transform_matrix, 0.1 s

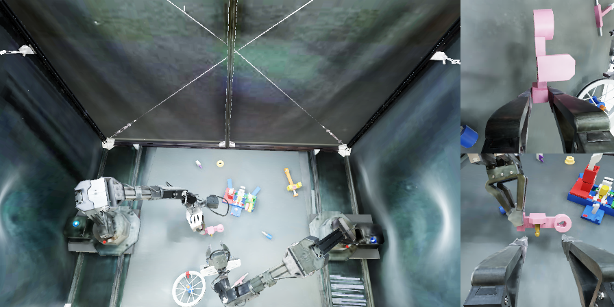R -58 36 108, 88 25 -39, 27 -96 0, 37. L 5 94 64, -48 -38 -79, -79 -20 58, 16. Camera -202 5 1269, 43 -2 -90, 2 -100 3
right matrix: 0.377 0.273 0.885 -0.058 0.111 -0.962 0.250 0.036 0.919 0.004 -0.393 0.108; gripper: 0.037
left matrix: 0.378 -0.791 -0.480 0.005 -0.904 -0.203 -0.377 0.094 0.201 0.577 -0.792 0.064; gripper: 0.016

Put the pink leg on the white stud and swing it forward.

right matrix: 0.364 0.257 0.895 -0.053 0.073 -0.966 0.247 0.043 0.929 -0.025 -0.370 0.110; gripper: 0.038
left matrix: 0.379 -0.790 -0.481 0.005 -0.904 -0.205 -0.377 0.094 0.199 0.577 -0.792 0.064; gripper: 0.000
